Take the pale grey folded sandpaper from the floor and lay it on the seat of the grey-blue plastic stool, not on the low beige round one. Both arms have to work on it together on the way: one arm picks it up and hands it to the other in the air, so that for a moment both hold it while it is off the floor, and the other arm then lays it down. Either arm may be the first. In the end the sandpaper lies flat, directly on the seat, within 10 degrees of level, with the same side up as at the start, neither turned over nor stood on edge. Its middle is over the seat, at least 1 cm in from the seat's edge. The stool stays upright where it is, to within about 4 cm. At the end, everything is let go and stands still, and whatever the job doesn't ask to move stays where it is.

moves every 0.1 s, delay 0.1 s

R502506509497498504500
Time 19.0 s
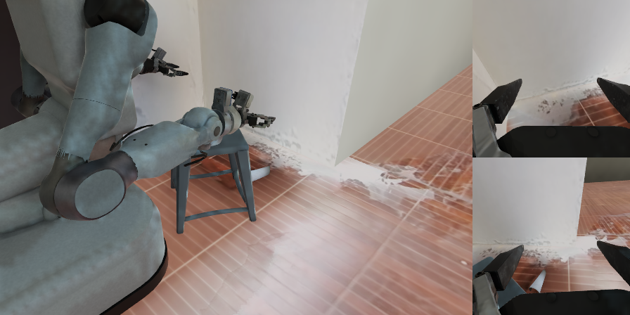C532 R517619506558526577580500440102e424595372 L439620623582527549551502414102e333613508

R505512519495496508500
R509516533492494512500
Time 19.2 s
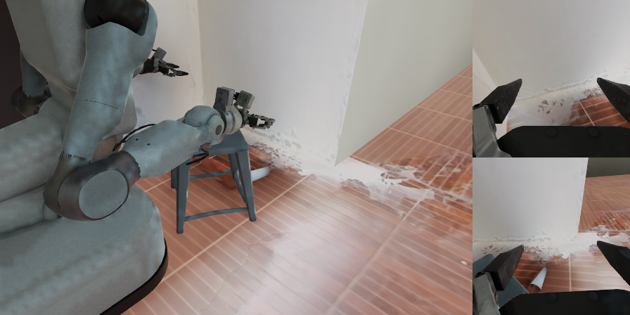C532 R518622509554532577581503442102e428598375 L439620623582527549551502414102e333613508

R511523541489492516500
R514523549488491517500e595517536
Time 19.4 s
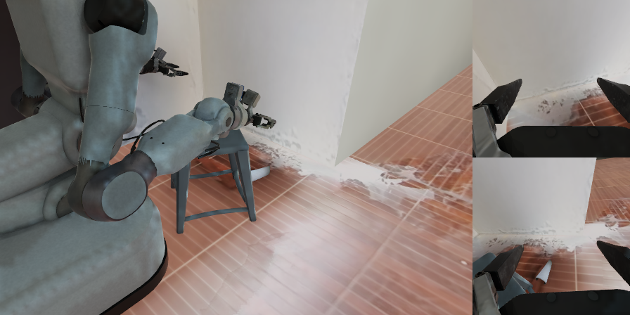C532 R520629519542548577584512447102e444605383 L439620623582527549551502414102e333613508

R516526552487491518500e641483525
R518531550484489518494
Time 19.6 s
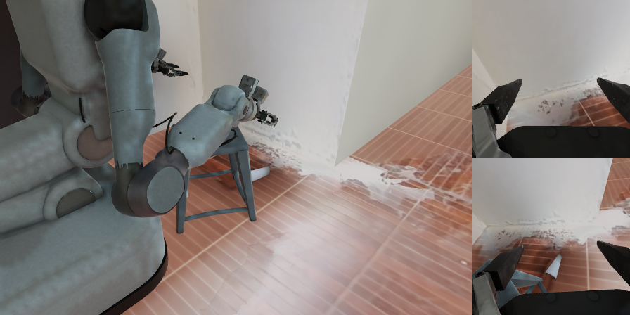C532 R521632527533556576585518450102e463602388 L439620623582527549551502414102e333613508

R519537550482489519494e640436550
R525540548481491519493e619429568
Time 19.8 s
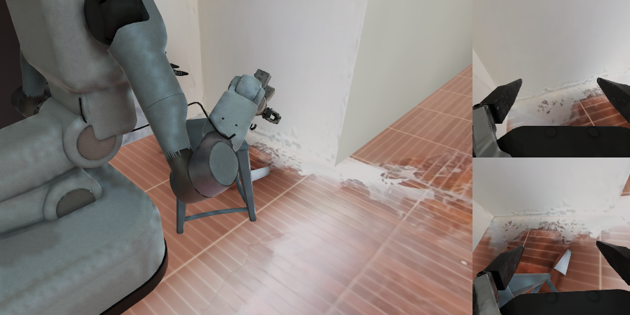C532 R521639538516567572586527456097e489593396 L439620623582527549551502414102e333613508

R528542545481493519500e594425582
R521551532479500518495e560443583
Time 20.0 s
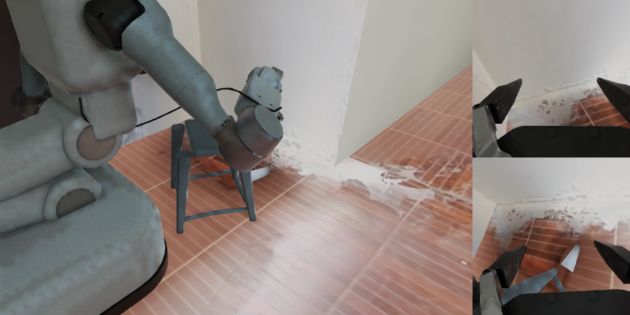C532 R522646547501576565584535458094e507581410 L439620623582527549551502414102e333613508

R517558521478507515500e534460581
R502563503479513510495
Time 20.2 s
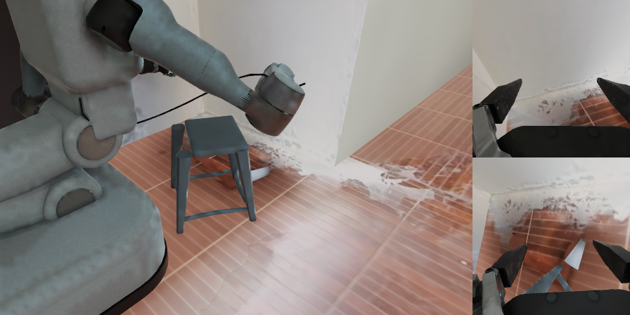C532 R524657553492585553577539449091e515573425 L439620623582527549551502414102e333613508

R495563490479518506500
R486555486483517506500
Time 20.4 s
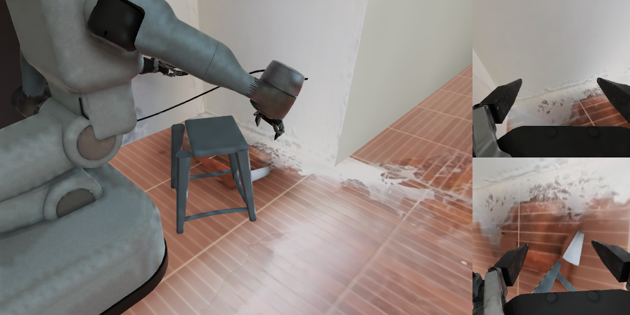C532 R524669551495591540567533434089e515574435 L439620623582527549551502414102e333613508

R484547489487514505500e490510528
R492534490490511503500e496502521
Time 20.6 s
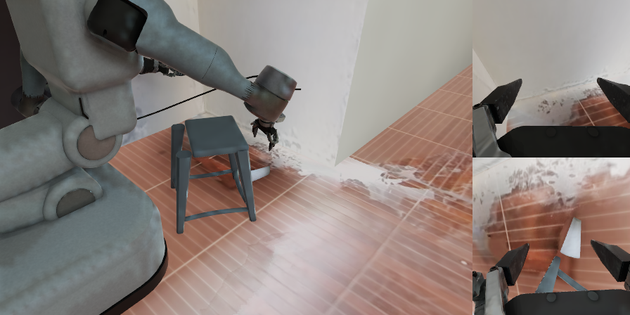C532 R518680548494595531557529423088e513577441 L439620623582527549551502414102e333613508

R497523493492507501500
R500509498497503500500
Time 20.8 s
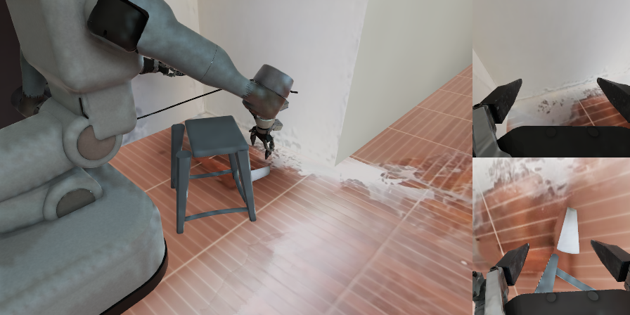C532 R518683548494596527554526420088e512577443 L439620623582527549551502414102e333613508

R501503499
R501501499
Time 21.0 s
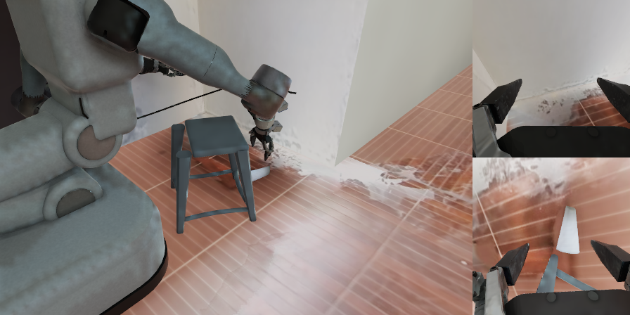C532 R518684548495596527554525420088e512578444 L439620623582527549551502414102e333613508

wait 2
R498510496495502501500
R495519492491503502500
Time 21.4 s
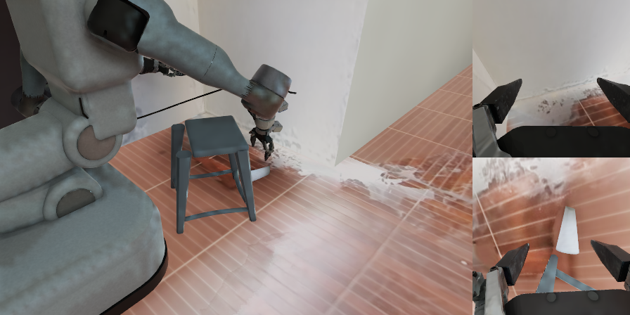C532 R518685547495597524553523418088e511578446 L439620623582527549551502414102e333613508

R491529491488503502500
R492536489487503502500
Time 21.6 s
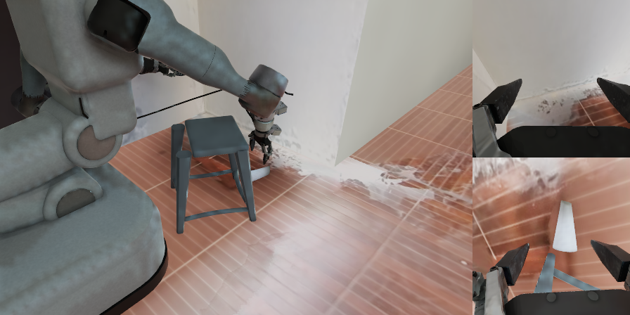C532 R515692545493599515550516415088e508580453 L439620623582527549551502414102e333613508

R494539491490503502500e482506534
R498539493494502501500e483505529
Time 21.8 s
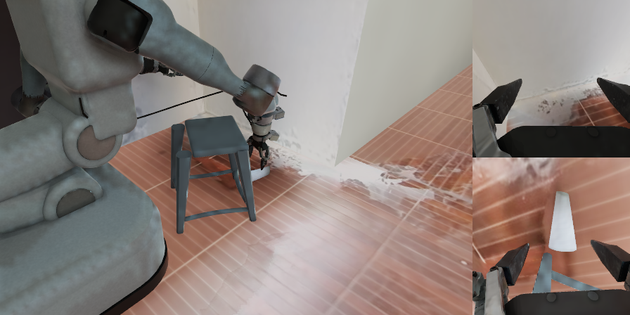C532 R512698544491599510549513414088e505581458 L439620623582527549551502414102e333613508

R505531495497501499490
R504523498498501499490
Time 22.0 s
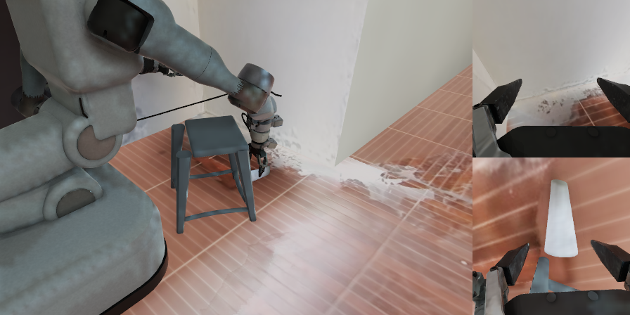C532 R513704544492599508549511413086e502582462 L439620623582527549551502414102e333613508

R501515498499501500480
R499510498499500500486
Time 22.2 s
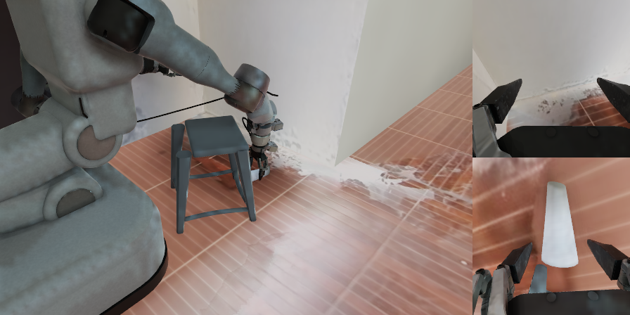C532 R513708544492599508548511413075e500583465 L439620623582527549551502414102e333613508

R500504498500500500491
R499502499e501496503
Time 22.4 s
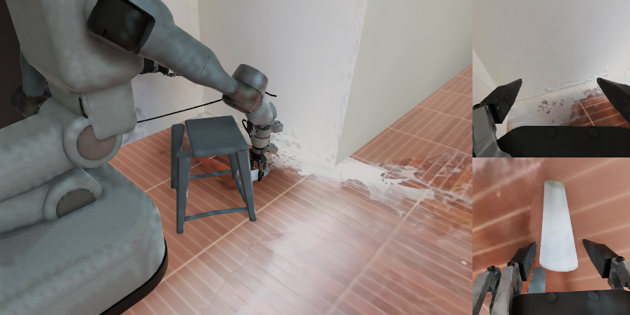C532 R514709543492599507548510413067e500584465 L439620623582527549551502414102e333613508

Re502496503
R502499500
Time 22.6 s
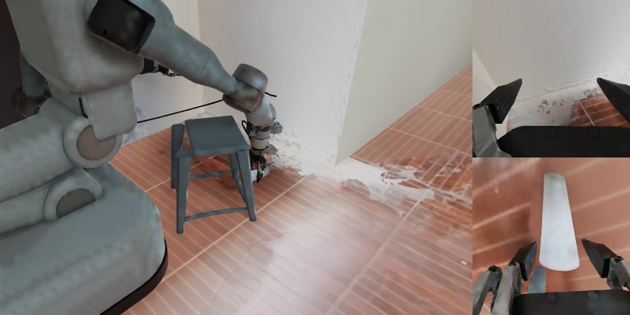C532 R513709543491599507548511413067e500583465 L439620623582527549551502414102e333613508

R502498502
R501499501
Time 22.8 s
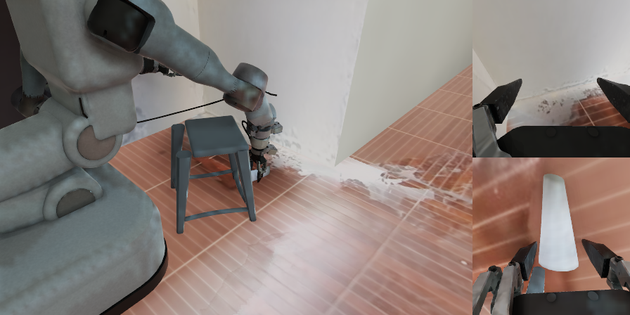C532 R513709543492599507548511413067e500583465 L439620623582527549551502414102e333613508

hold
hold
R500499501500500500460
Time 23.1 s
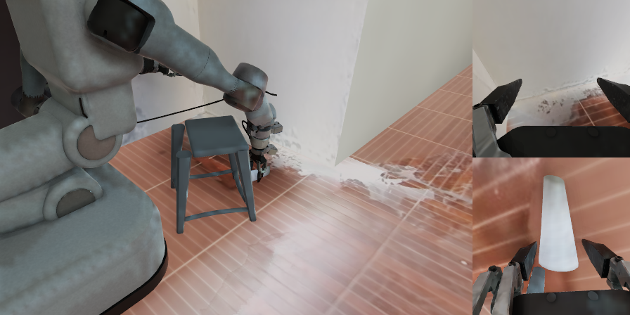C532 R513709543492599508548511413067e500583465 L439620623582527549551502414102e333613508

R500499501500500500460
R500500500500500500460
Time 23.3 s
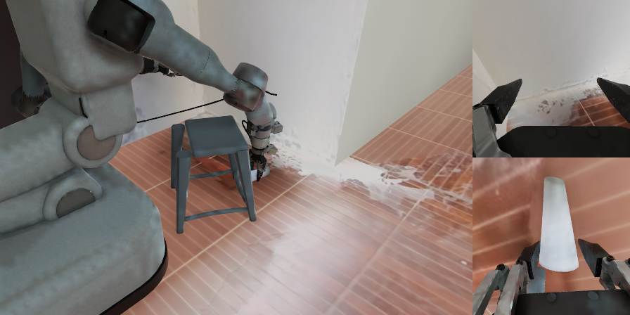C532 R514709543492599508548511413037e500583466 L439620623582527549551502414102e333613508

R500500500500500500475
R500500500500500500486
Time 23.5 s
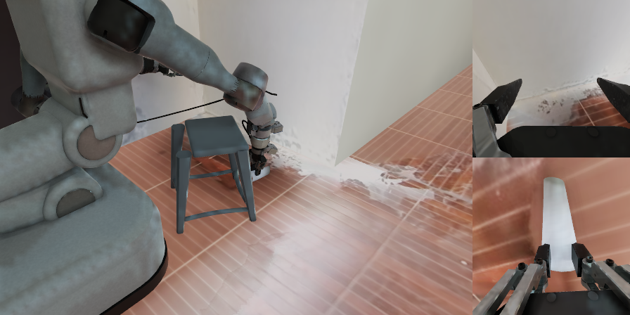C532 R514709543492599508548511413022e500583466 L439620623582527549551502414102e333613508

R499501499500500500491
R499501499500500500491
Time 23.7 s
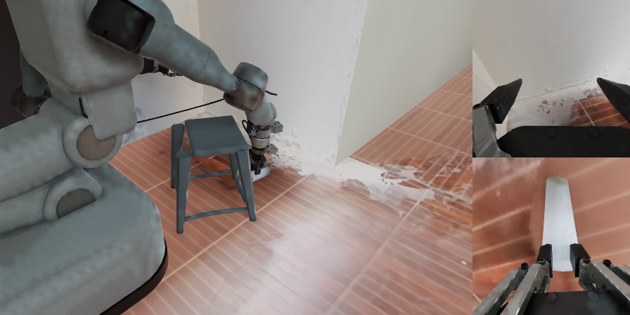C532 R514709543492599508548511413022e500583466 L439620623582527549551502414102e333613508

R500500500500500500491
R501488500500499500490 L502499493500502500500
R501476501500498499490 L504498486500504500500
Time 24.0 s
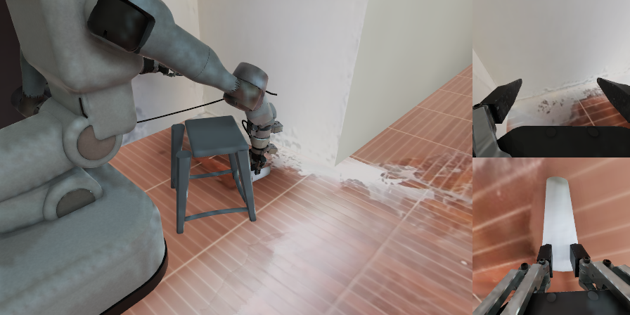C532 R513708542492599507549510413022e501582464 L439620623583527549550502414102e332613508

R506457510503495496490 L507497475500507501500
R506445517505491495490 L510496469501510501500
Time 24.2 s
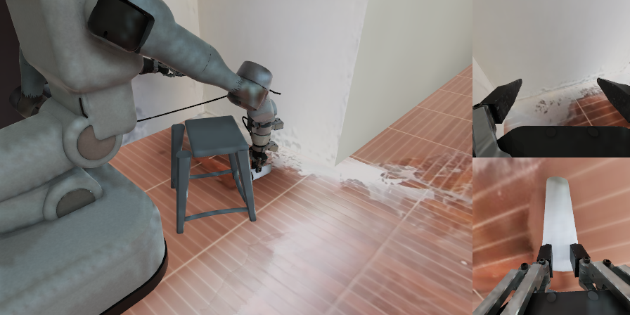C532 R515701543494600507551509414022e505579461 L440620618585528545547502412102e331612507

R512442525508484490490 L512495463501511501500e481491500
R518444531511479486490 L511495461500511501500e481491500
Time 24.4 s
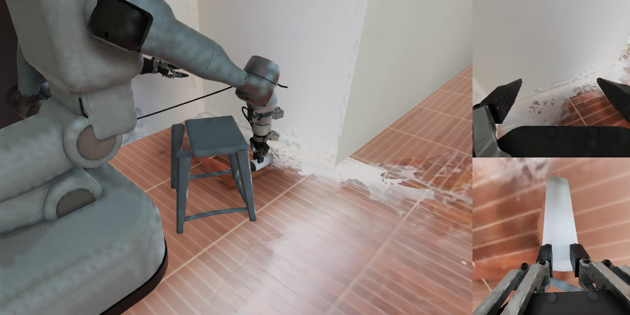C532 R519689547501599511560509420022e510574458 L442619611588528539540503408102e328611507

R517450532511477485490 L512495459500512501495
R518454530510477485490e518463497 L512495460501512501495
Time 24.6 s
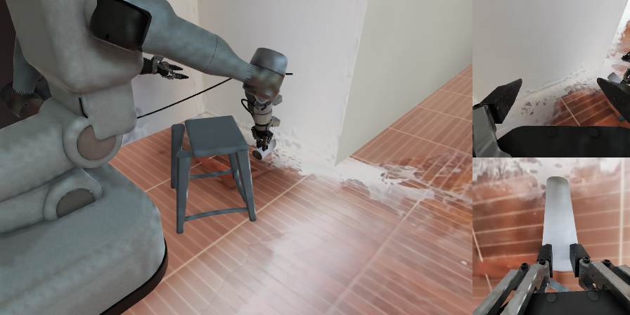C532 R524679553509597520573507432022e514568456 L445618603591529531532503405101e324609507

R518455530510476485490e517461499 L512494460501512501495
R523454529510476484490 L512494460500512501500
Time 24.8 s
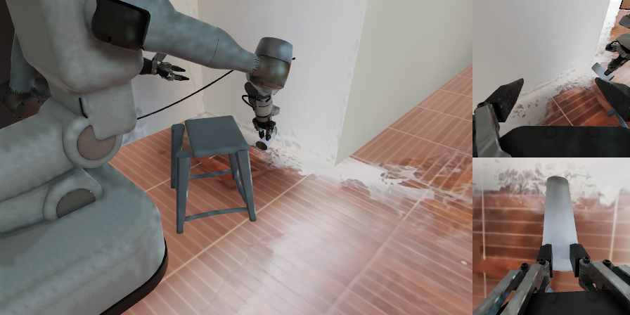C532 R529668561517593532586501450022e518559455 L447617594593529522522504402096e321608507

R522456527510477484490 L512494460500512501500
R520457527510478484490 L512495460501512501500
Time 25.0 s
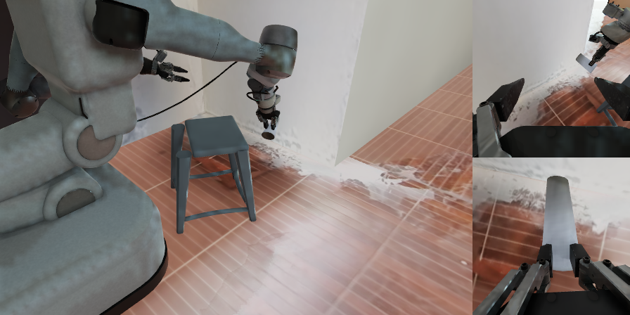C532 R533662565521590539592496461022e520555454 L449616588594530516516504401096e320607508

R514457519508476486490e511462494 L512495460501511501500
R509457512506475487490e510458492 L512495460500511501500
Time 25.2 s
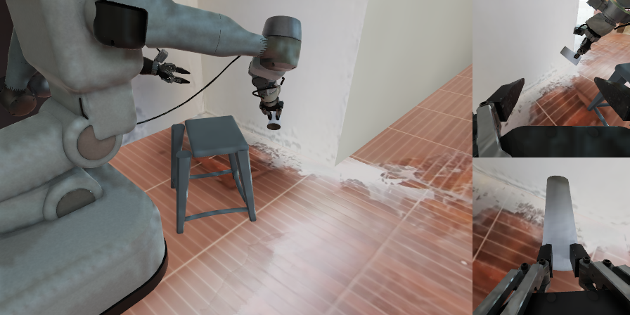C532 R536653570522585548596488477022e522548453 L452615580595530509508505400096e319606509

R496460491499474489490 L512495459500512502500
R479467473492474492490 L511495459501512502500
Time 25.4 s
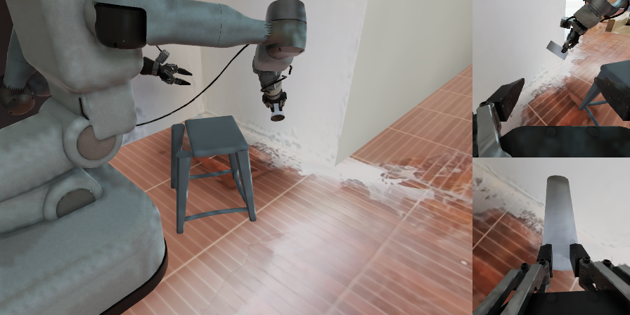C532 R537645569520583553598479494022e524539450 L454614572595531501500504400096e317605510

R466471460487474494490 L512494460501512501494
R460473454486475496490e501445486 L512494460500512501494
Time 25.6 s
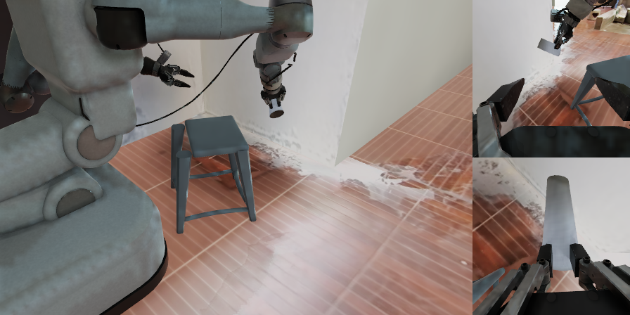C532 R529638559513588546595476519022e525527445 L457613562594532491489504401093e317604512

R458474450485475496490e497443490 L512494461501512501495
R460475448484475495490 L512493461501512500500
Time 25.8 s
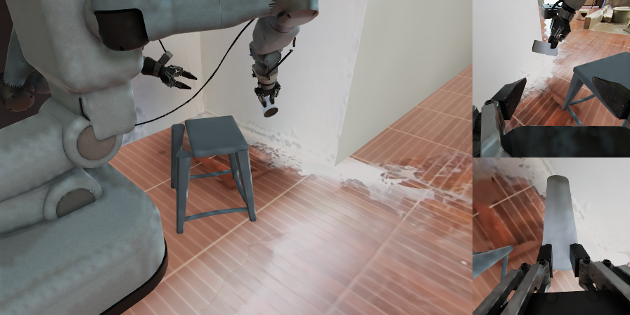C532 R523634551509591541591476534022e525520444 L458612556593533485483505402090e317604514

R459475449484476496490 L512493460500512500500
R459475450484476496490 L512494460500512501500
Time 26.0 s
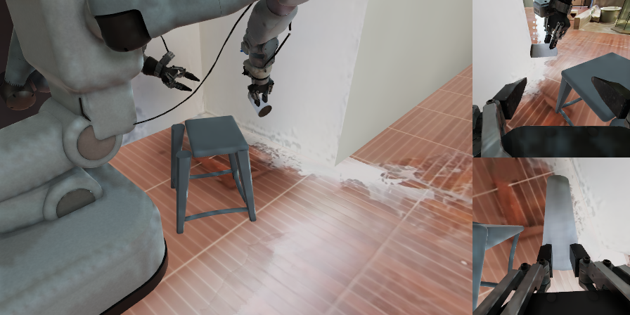C532 R513628538505596528580480556022e522508442 L461611546591533476473504404090e318604517

R460475450485475495490e480445504 L512494460501512501500
R459476449485475495490e475443509 L512493461501512501500
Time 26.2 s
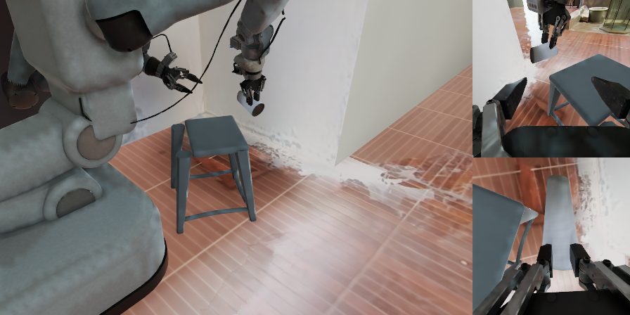C532 R506625531503598521572483568022e519499443 L463610540589534470467504406090e319604519

R466478454486478496490 L510494465501510501500
R470482460488481497490 L509494470501509500500
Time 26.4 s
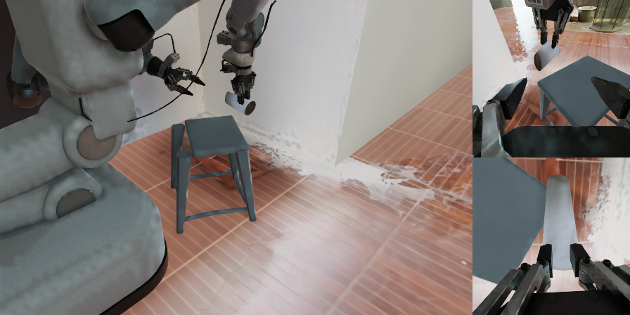C532 R499620522504599511559489580022e515490444 L465609533587535464460505408090e321605522

R480487472491487497490 L506496478500507500495
R484491480494491498490e476470513 L505498486501505500495
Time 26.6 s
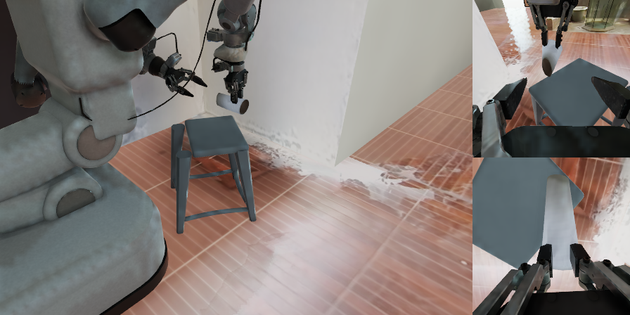C532 R494617515505600505551494586022e511484446 L466608528585534459455505411088e323605524

R493495491497495499490e482478510 L502499493
R500497497 L501500497
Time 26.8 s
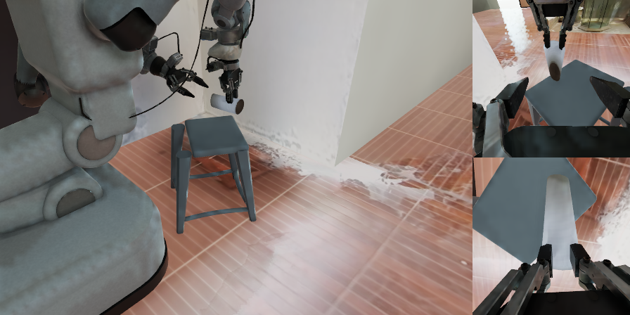C532 R492616513505600503547495588022e508480448 L467608526584535458453505412085e323606525

L500500500
hold
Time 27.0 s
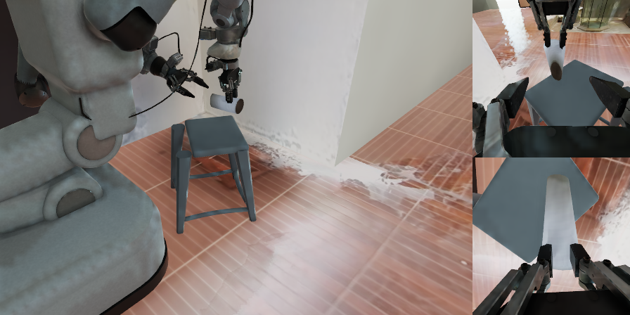C532 R492616513505600502547496588022e507479448 L467608526584535458453505412085e323606525

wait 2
L509504496
L518508491
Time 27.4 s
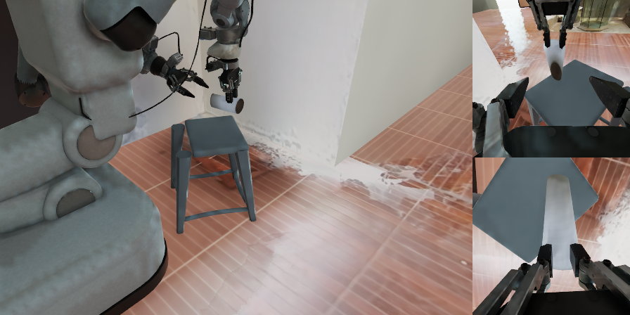C532 R492616513505600502547496588022e507479448 L468608526584535458453506412085e325606525

L527511486
L531512484
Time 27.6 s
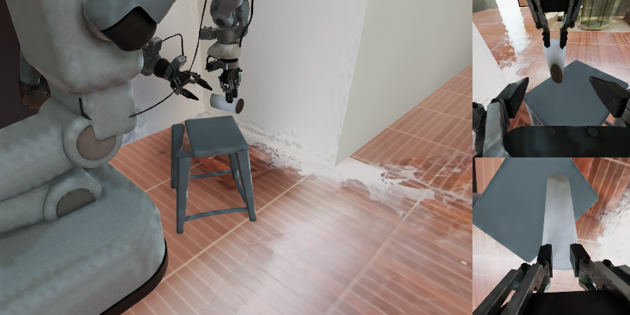C532 R492616513505600502547496588022e507479448 L473611523584535458453506412085e329608525

L527510485499500500493
L521508488499500500493
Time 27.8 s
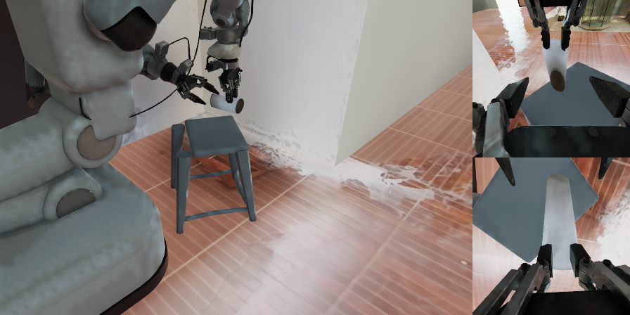C532 R492616513505600502547496588022e507479448 L479613520584535458453506412083e333610525

L513506494499500500483
L509504496499500500486
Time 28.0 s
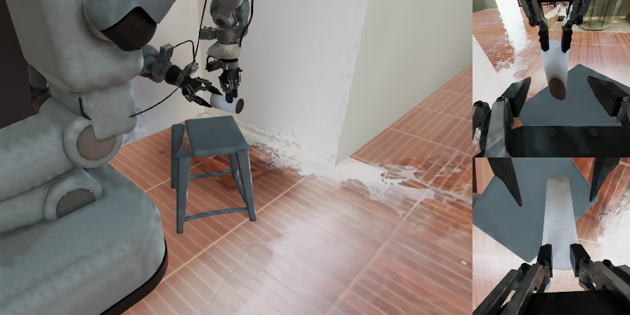C532 R492616513505600502547496588022e507479448 L481614519584535458453505412075e335611524

L505502499500499500460
L502500499500500500460
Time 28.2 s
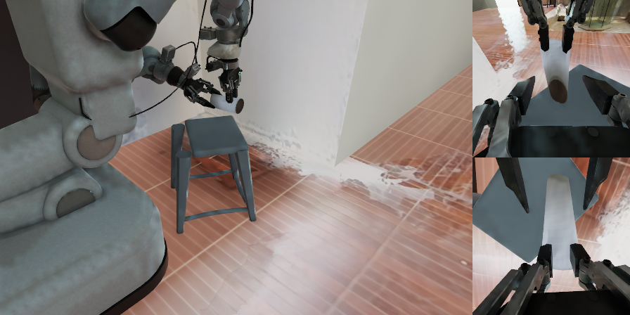C532 R492616513505600502547496588022e507479448 L482615518584535458453505412058e336612524

L500500499500500500460
L501499499500500500473
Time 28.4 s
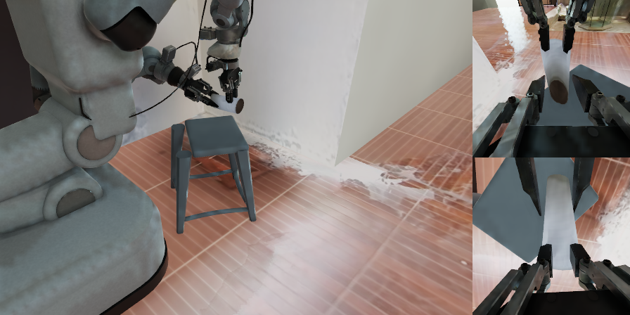C532 R492616513505600502547496588022e507479448 L482615519584535458454505412028e336612524

L500499499500500500484
L500500499500500500491
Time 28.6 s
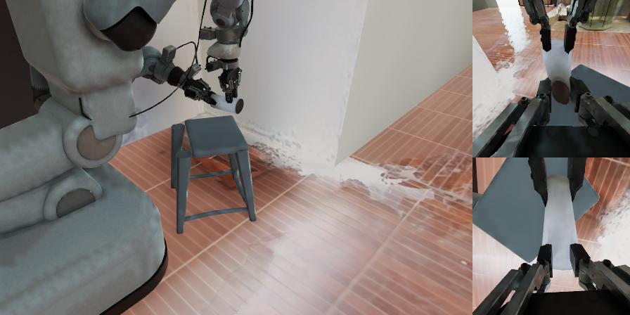C532 R492616513505600502547496588022e507479448 L483615519584535458454505411022e336612524

L500500499500500500491
L500499499500500500491
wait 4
R501500500500500500540
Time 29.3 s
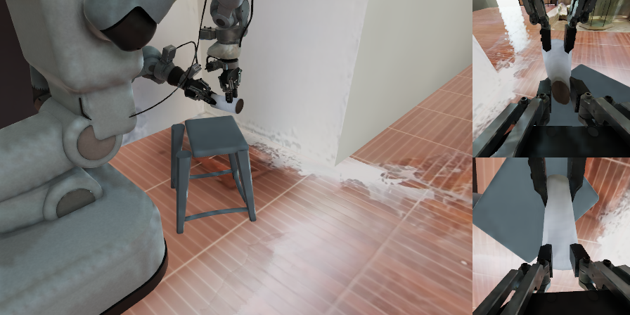C532 R492616513505600502547496588022e507479448 L483615519584536459454505411022e336612524

R501500500500500500540
R500499498500500500540e487486507
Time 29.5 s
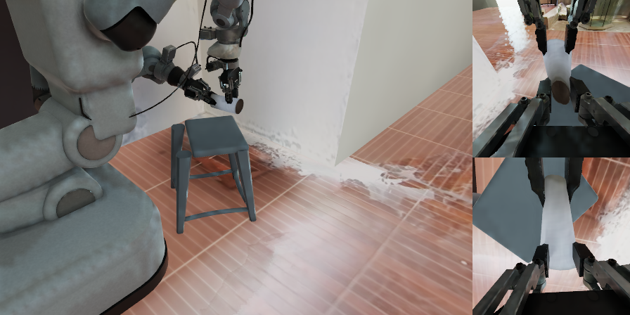C532 R493616514506600503547495588049e506478449 L482614518583535458453505412022e336612524

R500499497500500500536e482482509 L501500502
R506493495500500499524 L501501502
